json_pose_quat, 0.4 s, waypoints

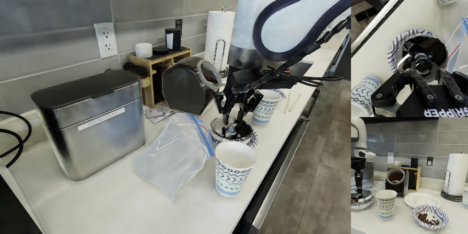R 439 190 88, 1 0 -100, 34 94 0, 38. Camera 84 562 408, 75 -38 -54, -45 -89 1
{"arm": {"position": [0.439, 0.190, 0.088], "rotation": [0.005, 0.175, 0.985, 0.001], "gripper": 0.038}}

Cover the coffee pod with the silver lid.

{"arm": {"position": [0.438, 0.190, 0.088], "gripper": 0.006}}
